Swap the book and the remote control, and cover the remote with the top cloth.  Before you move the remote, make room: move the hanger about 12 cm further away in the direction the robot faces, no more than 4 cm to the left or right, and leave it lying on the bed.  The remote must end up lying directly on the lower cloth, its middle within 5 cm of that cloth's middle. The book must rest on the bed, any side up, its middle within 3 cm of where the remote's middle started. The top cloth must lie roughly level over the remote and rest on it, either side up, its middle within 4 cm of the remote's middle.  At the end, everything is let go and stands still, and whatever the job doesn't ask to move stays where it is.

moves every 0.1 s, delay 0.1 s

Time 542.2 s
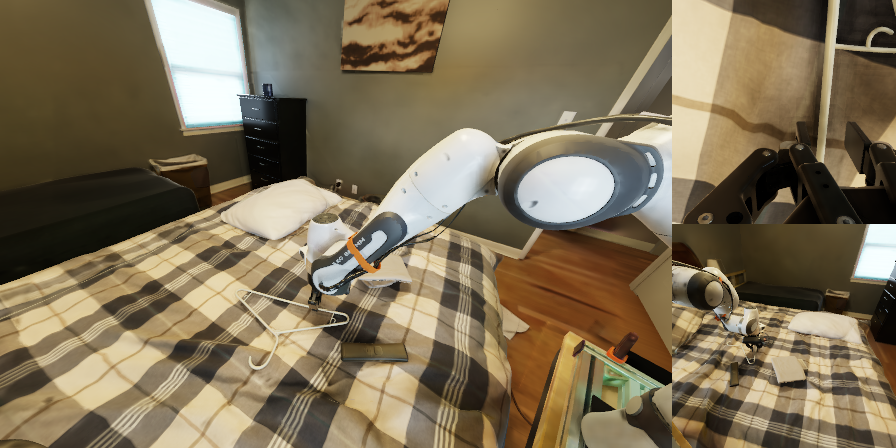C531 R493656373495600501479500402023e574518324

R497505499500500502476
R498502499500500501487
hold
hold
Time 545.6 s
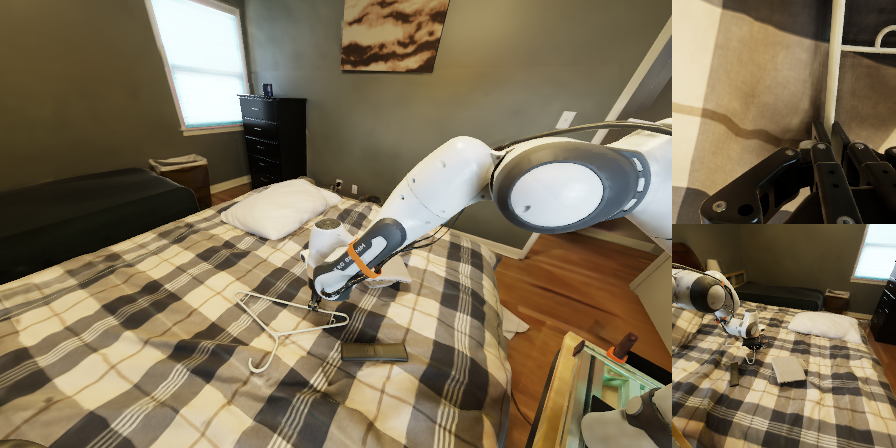C531 R493659373492600501479500402009e574520324

R498504501500500500491
R498504501
R498504500
R500500500
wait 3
R499494501
R498489503
R493484510
R488481518
R483482527
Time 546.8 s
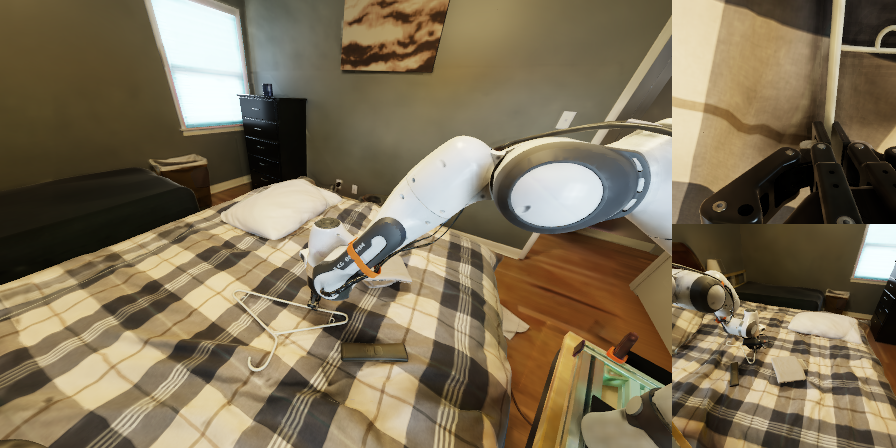C531 R492658374492600502479500402009e574520325

R480486533
R479492536
R479497534
R482501528
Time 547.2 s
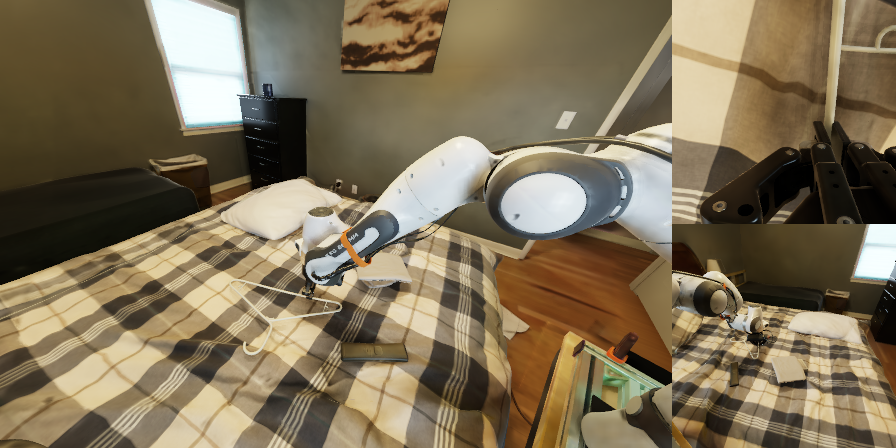C531 R486654383492600503479501402009e574525326

R483503523
R485503519
R487501516
R490499512
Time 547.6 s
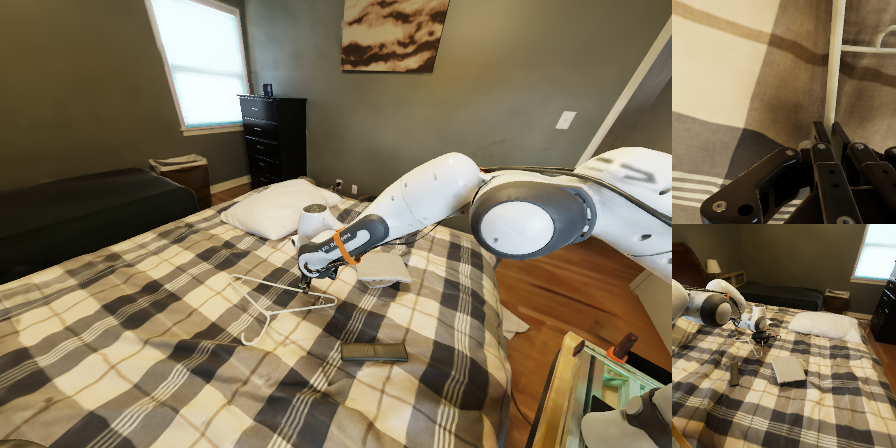C531 R482656389492600503479501402009e573534327

R492500509
R494501506
R495502505
R496500503
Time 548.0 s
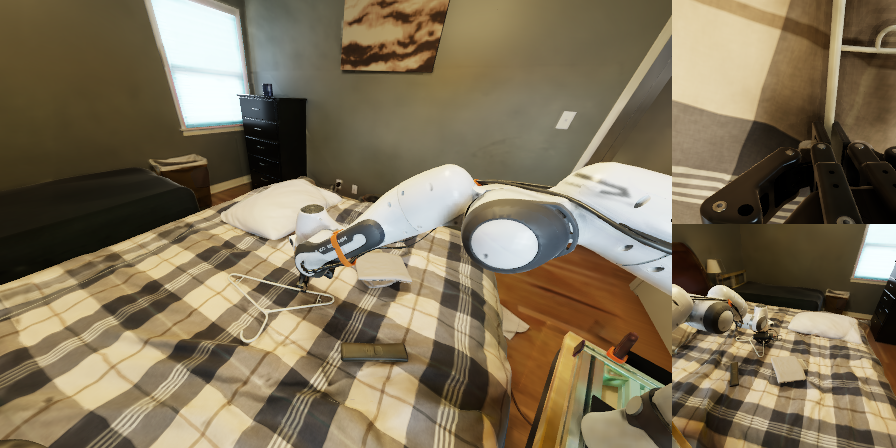C531 R480658392492600503479501402009e573540328

R497499502
R497499501
R498498500498499499527
R499498499498499499527
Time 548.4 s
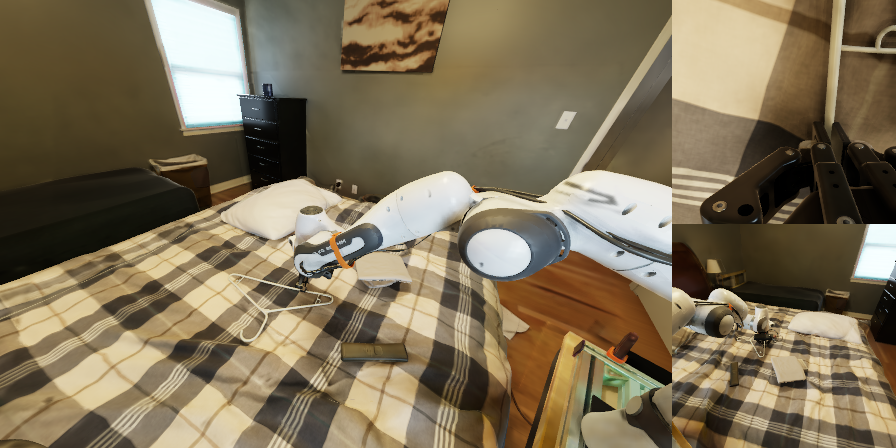C531 R480659393492600503479502402010e573543328

R500498498497500499526
R500498497497500499516
R501498496497500499507
R501497496497500499500
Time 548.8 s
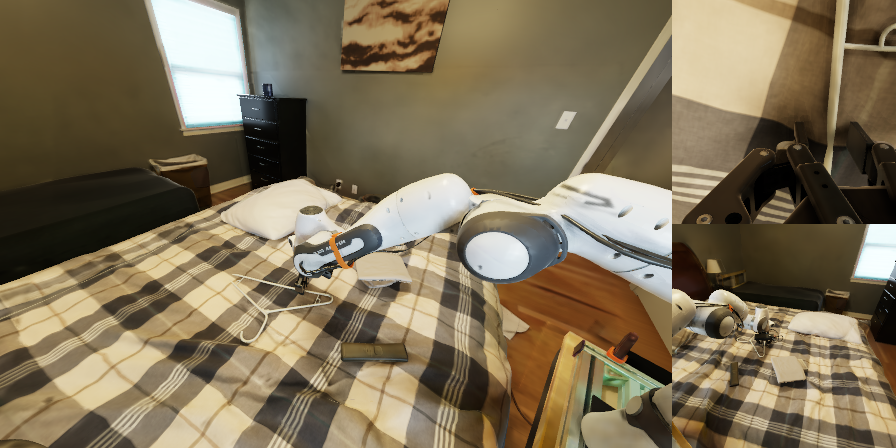C531 R479659393492600504479502402036e573544328

R500497496
R500497498
R499497499
R499498500
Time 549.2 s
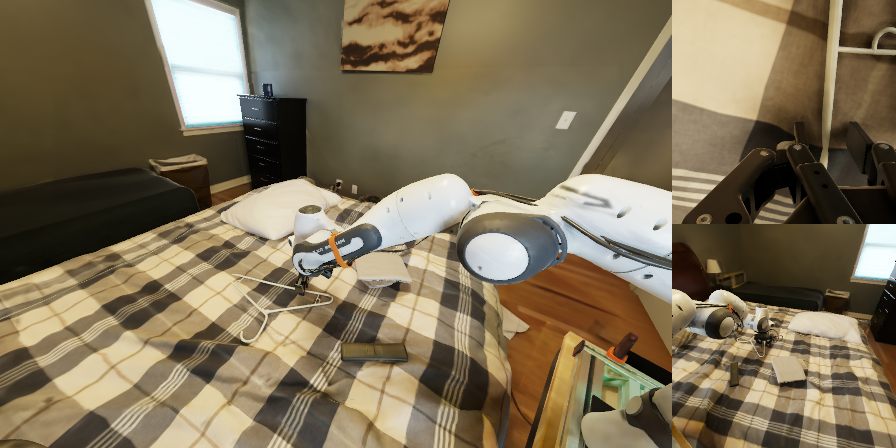C531 R480659392493600502479500402036e573544328

hold
hold
hold
hold
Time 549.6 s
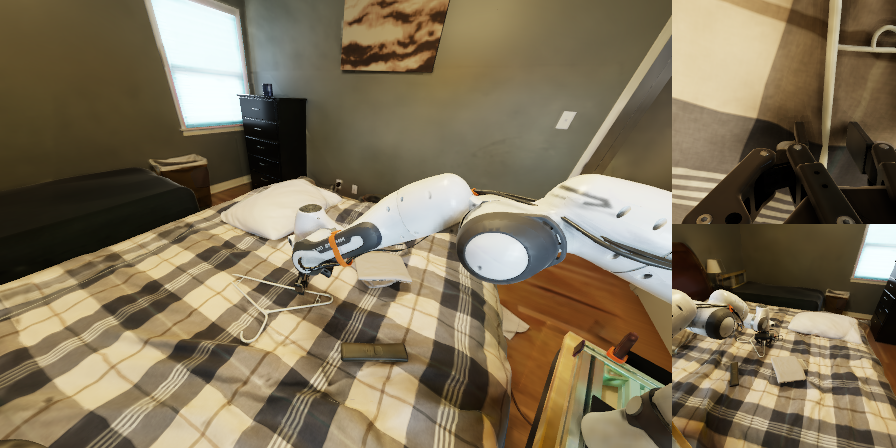C531 R479659392492600501479499402036e573542328

hold
R504481495
R508462491
R518457482500498499540
R528457474500497499540
R539467466500496498540
R546476462500496498531
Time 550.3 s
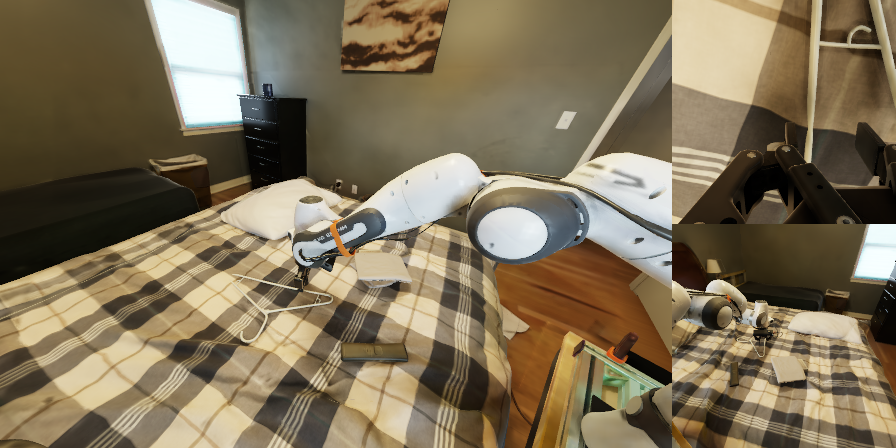C531 R481649389492600500481499402058e574531327

R551481459501496498521
R552482459501496498512
R552481459501496498500
R552479460501495498500
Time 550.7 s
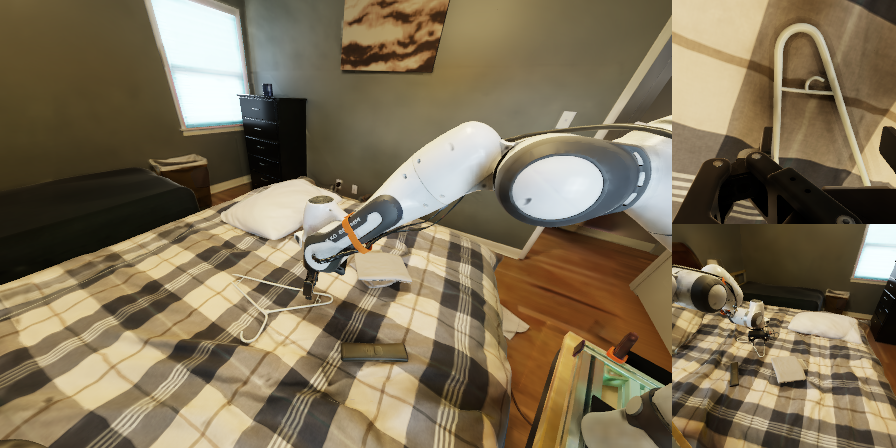C531 R490647380494600499484498401079e576517326

R551478461502495499500
R550478462502495499500
R550478462503495499500
R550479463503495499500
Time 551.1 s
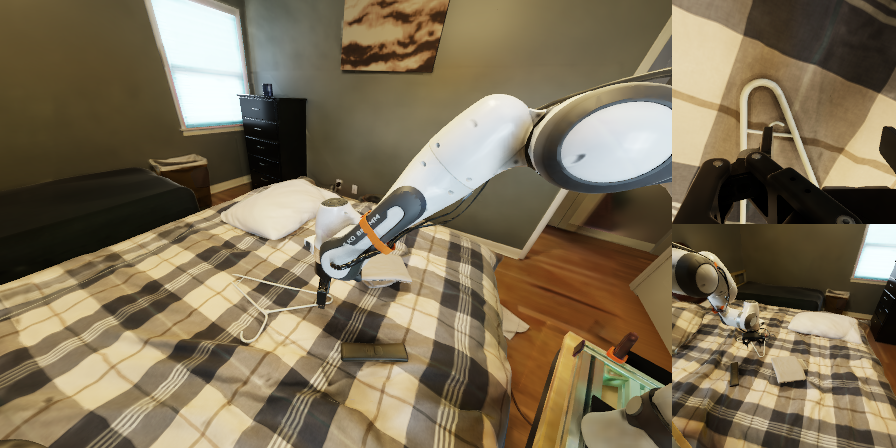C531 R502644368496600498488497401079e581504322

R549479463503495499500
R549479464503495500500
R548478464503495500500
R547478465503495500500
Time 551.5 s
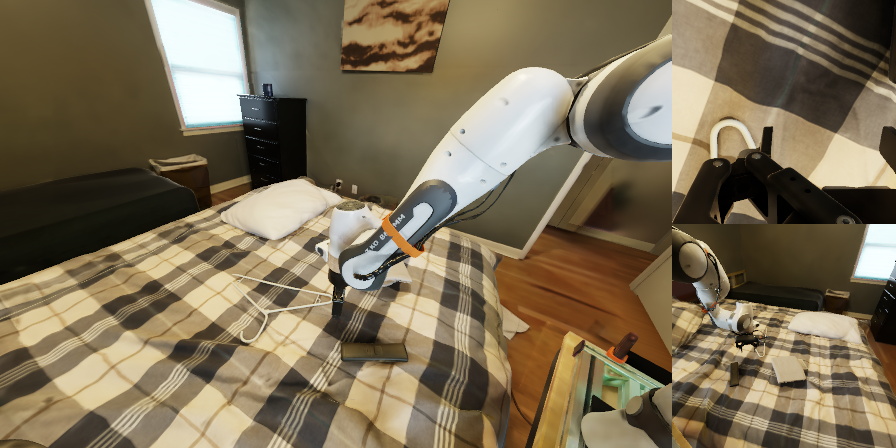C531 R513641358498600497492497400079e585494318

R547478465503495500500
R546478466503495500500
R536481475503496500500
R533482477503496501500
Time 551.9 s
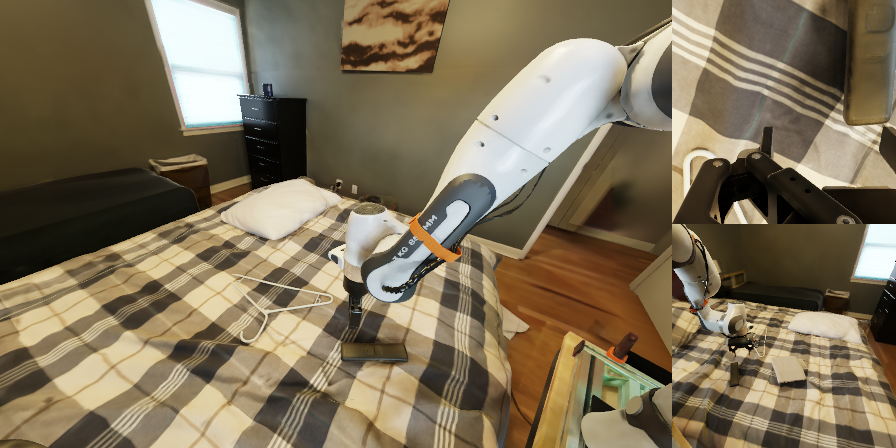C531 R523638349500600497496497400079e590486314

R530483480503496501500
R529485481503496501500
R523487486504497501500
R520487488504497502500
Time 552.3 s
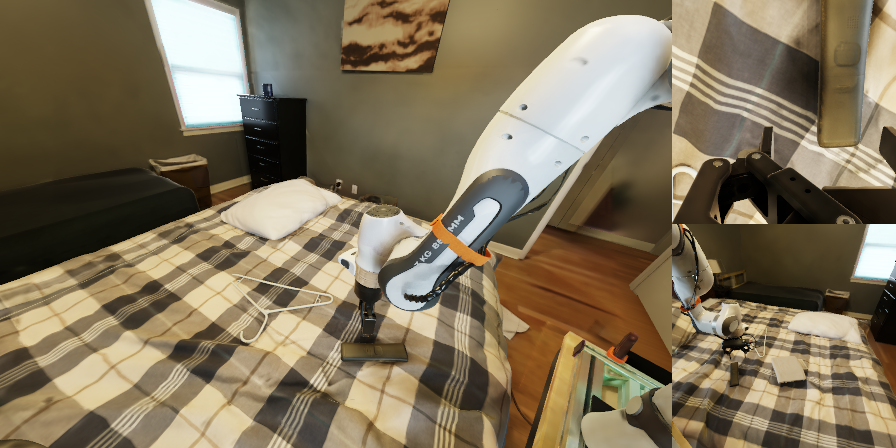C531 R529636344501600496498496400079e593482311

R518488489504498502500
R517488489503498502500
R516488490503498502500
R514489491503498502500
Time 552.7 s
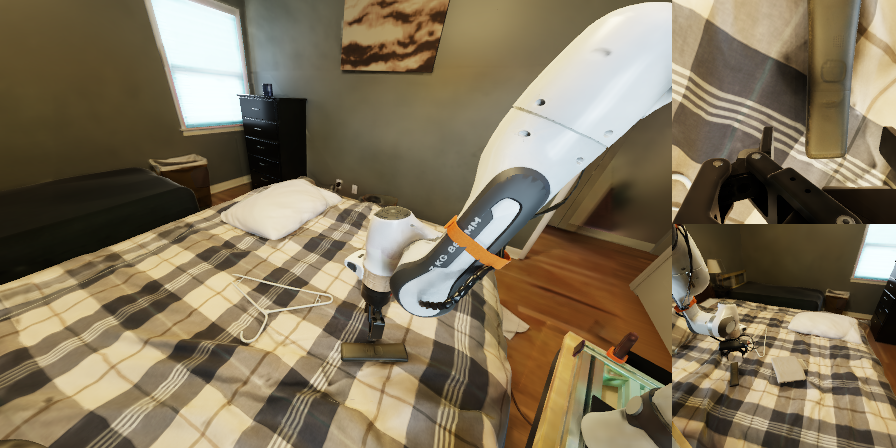C531 R533635341501600497500497400079e595480309

R514489492503498502500
R514489492503498502500
R513490493503498502500
R511490495503498502500
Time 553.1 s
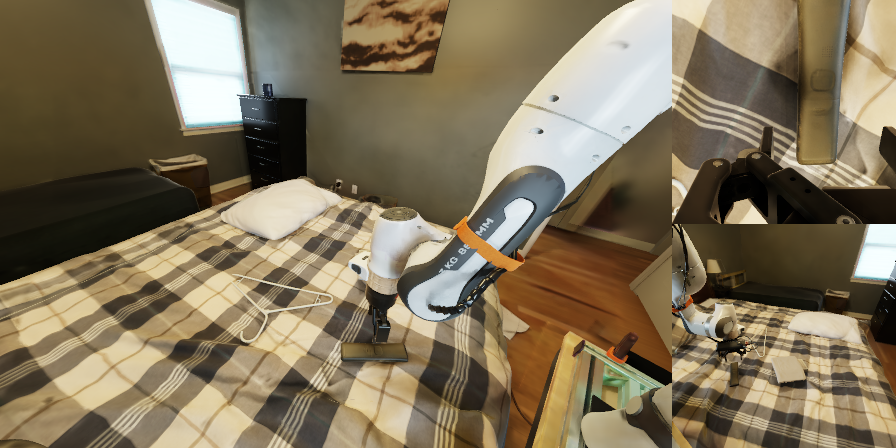C531 R535634339502600497500497400079e597478308

R508491497503498502500
R507491498503499502500
R506492499503499502500
R506492499503499502500
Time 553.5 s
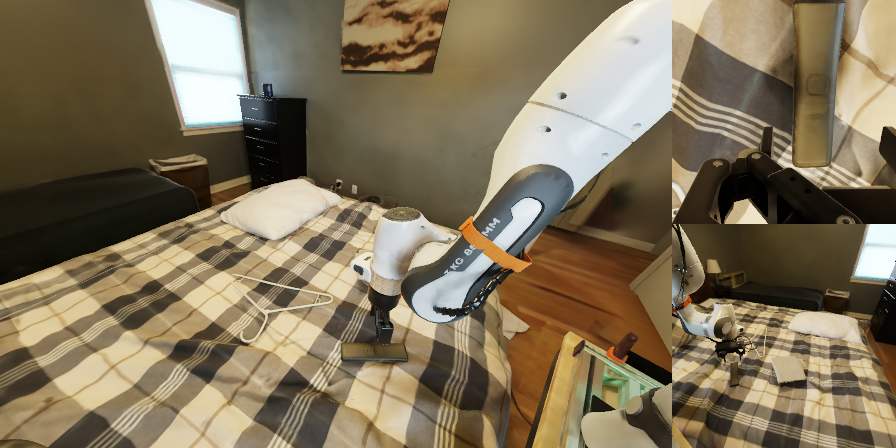C531 R536633338502600497501497400079e598477307

R505492500503499502500
R505493500503499502500
R504495500
R503497500
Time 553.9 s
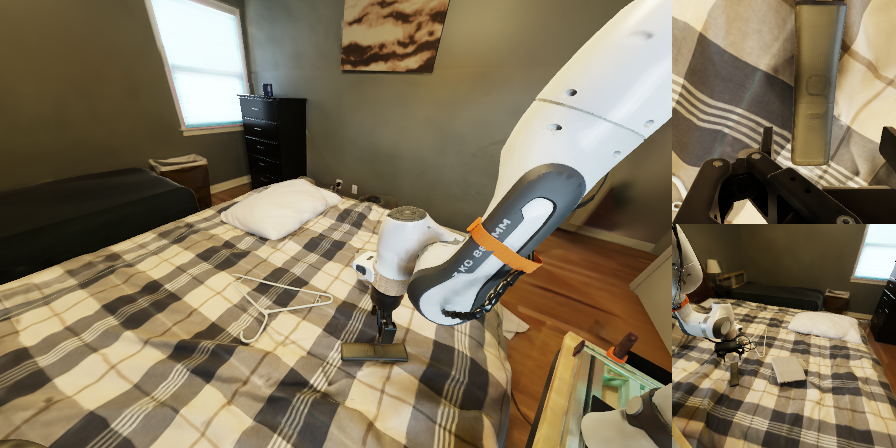C531 R537632338500600499503499400079e599476306

hold
hold
R499502502
R499502502
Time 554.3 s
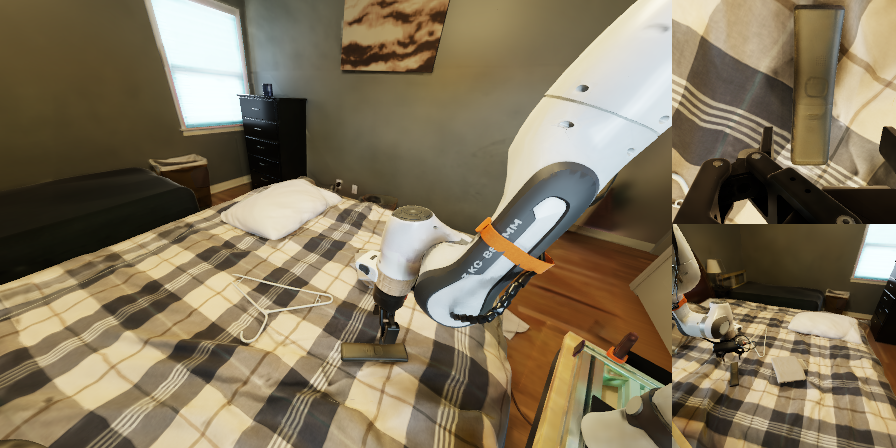C531 R537631337500600500502500400079e600475305

R499502502
R499502501
R498502501
R498502501
R498502500
R498502500
R498502500
R498502500
R498502500
R498502500
hold
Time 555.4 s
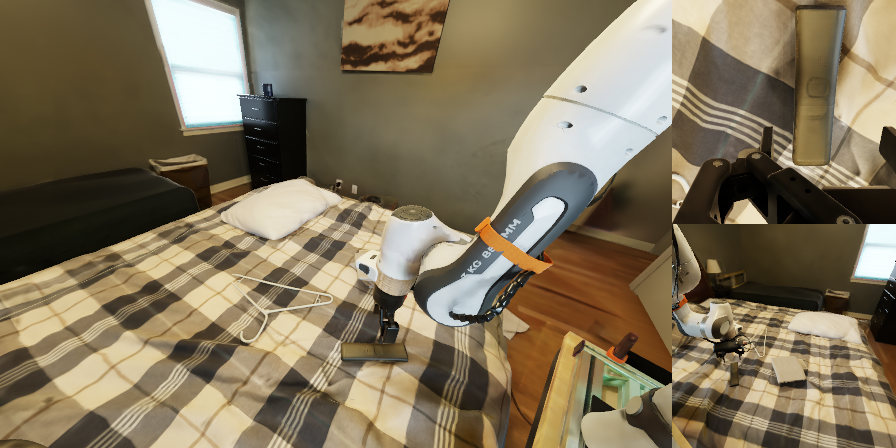C531 R537631338500600500502500400079e600475306

hold
hold
hold
hold
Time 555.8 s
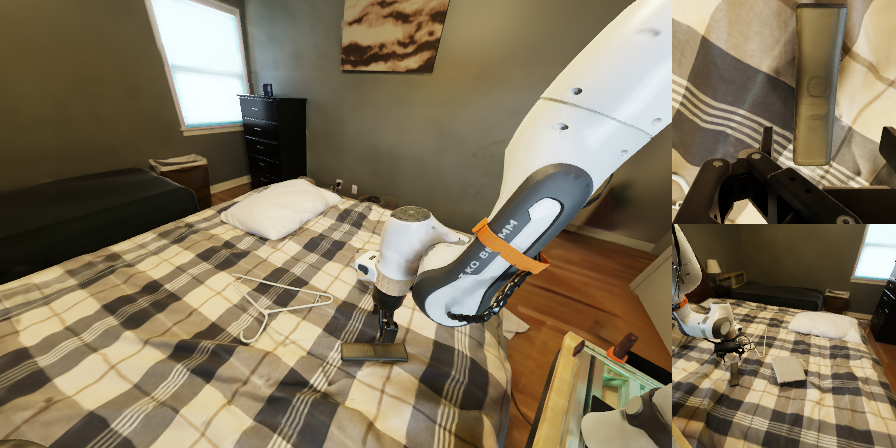C531 R537632338500600500502500400079e598476306

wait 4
R501514500
R501528499
R500542498
R500551497499501499500
R498553498
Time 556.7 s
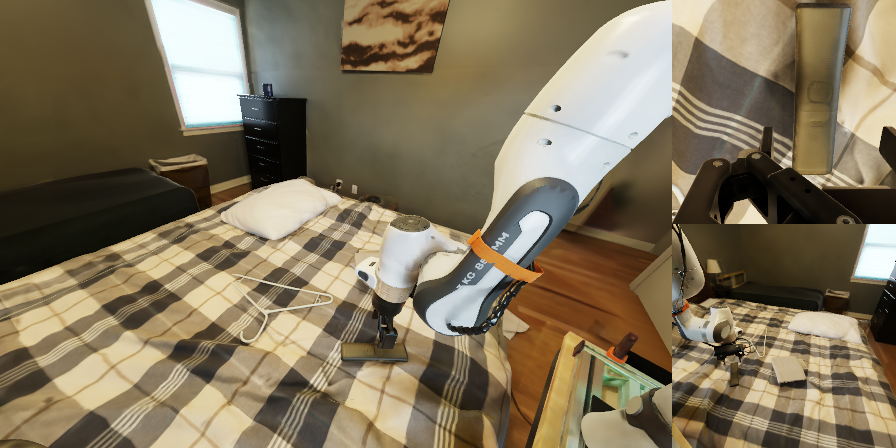C531 R538640337500600500502500400079e594481309

R497553500
R496545502
R497538502
R497528503
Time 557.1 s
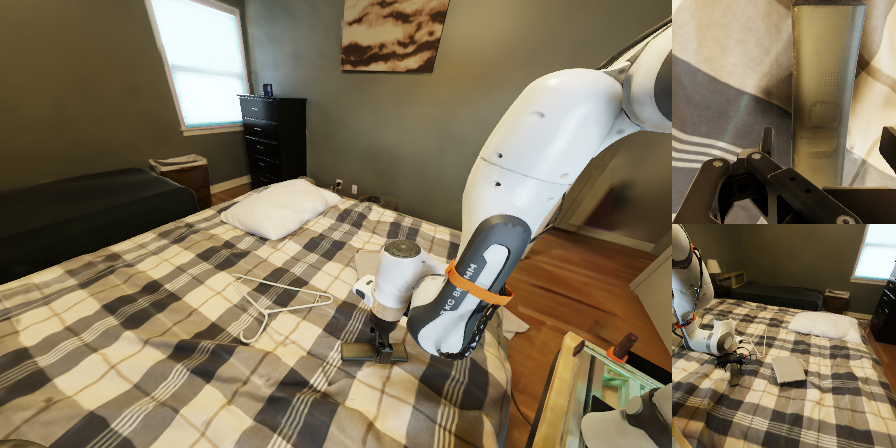C531 R538652336500600499501499400079e587489313

R497521503
R497512502501500500460
R498507502501500500460
R499503501500500500460
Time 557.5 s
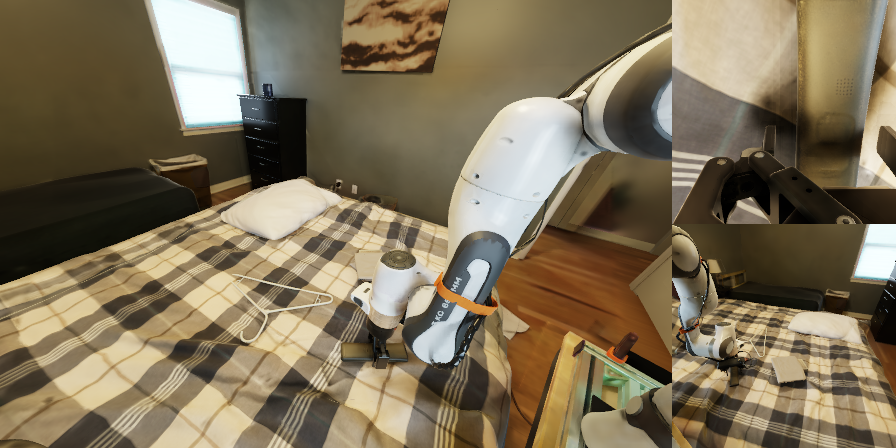C531 R537658337500600499501499400066e583494315

R499501501500500500460
R500500501500500500460
R500500501500500500460
R501490501500500500460
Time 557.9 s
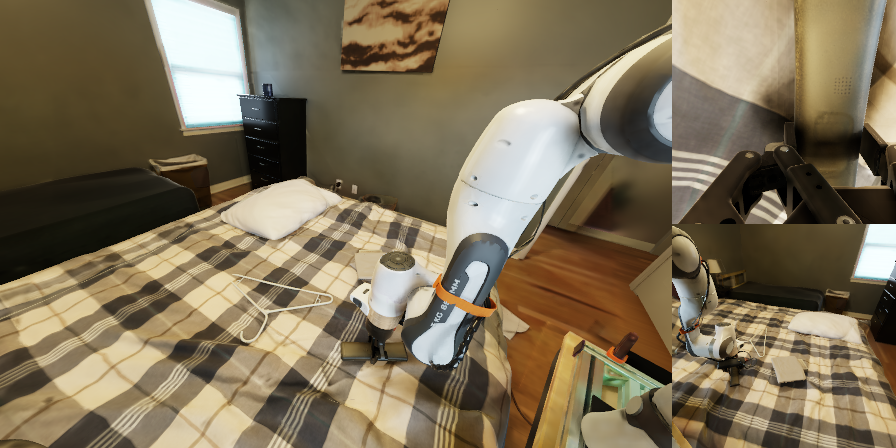C531 R537659337500600500502500400051e582494314

R501480501500500500460
R507470505
R514461508
R517465505
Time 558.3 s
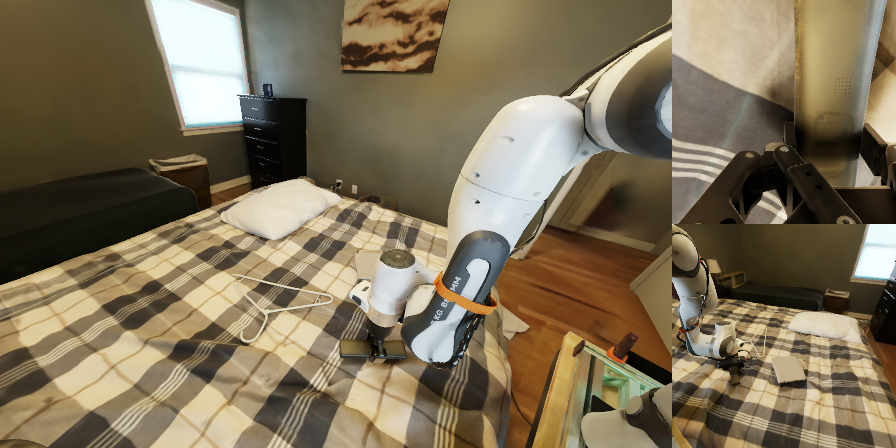C531 R536655339499600501501501400051e584492314

R517472501
R514481496
R511487493498498498490
R509490492498498498490
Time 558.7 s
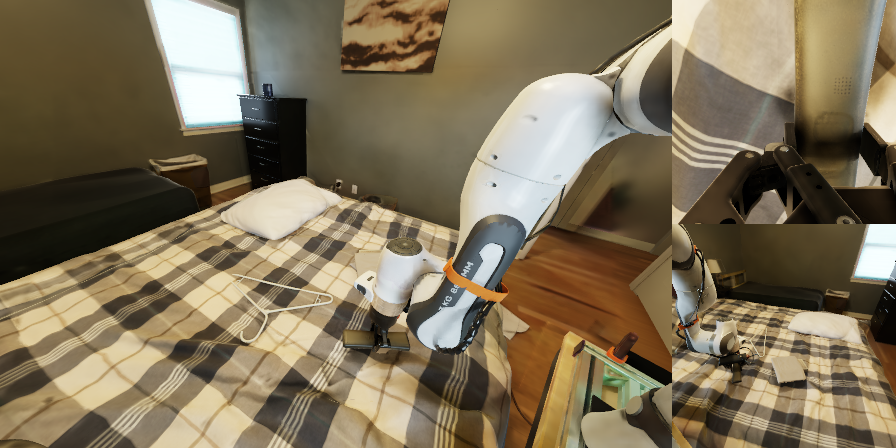C531 R538651341499600501499501400051e587489314

R508490493498498498490
R507490496
R505492498
R503495500
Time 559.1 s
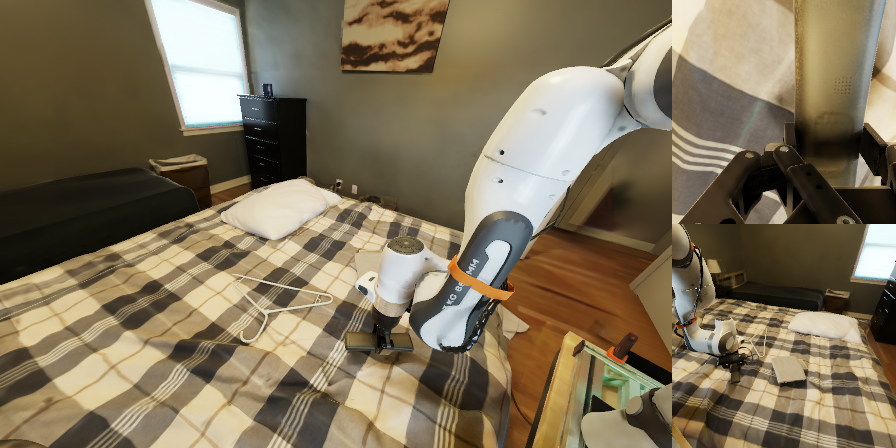C531 R540649339500600500501500400051e589487313

R501498500
hold
R498502499
R498503500
